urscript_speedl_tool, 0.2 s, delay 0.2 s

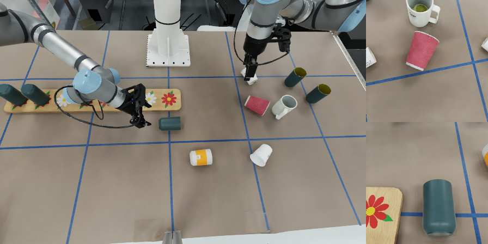R -115 695 344, 55 84 2, 5 -1 -100, 88. L 287 541 477, 13 99 -9, -15 -7 -99, 88. Camera 810, 4 91 41, 100 -5 0

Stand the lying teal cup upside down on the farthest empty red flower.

speedl(in_tool([-0.002, -0.002, -0.002, 0.01, -0.01, 0.01]), a=5) # right
rq_move(1) # right
speedl(in_tool([0.000, 0.000, 0.000, 0.00, 0.00, 0.00]), a=5) # left
rq_move(0) # left
